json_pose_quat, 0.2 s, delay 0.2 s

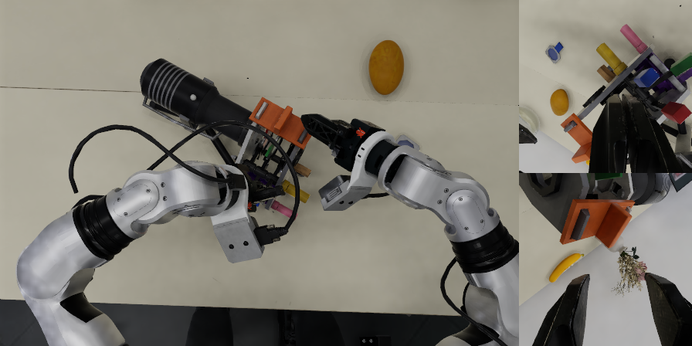R 371 -62 241, 59 61 -52, -14 72 68, 38. L 277 13 204, 16 -44 -88, -17 87 -46, 0. Camera 144 13 840, 25 1 -97, 3 -100 0
{"right": {"position": [0.371, -0.062, 0.241], "rotation": [0.317, 0.056, 0.870, 0.373], "gripper": 0.038}, "left": {"position": [0.277, 0.013, 0.204], "rotation": [0.058, -0.102, 0.965, -0.234], "gripper": 0.000}}

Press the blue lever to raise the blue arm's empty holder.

{"right": {"position": [0.387, -0.074, 0.246], "rotation": [0.280, 0.185, 0.809, 0.483], "gripper": 0.039}, "left": {"position": [0.279, 0.009, 0.202], "rotation": [0.157, 0.031, 0.977, -0.143]}}
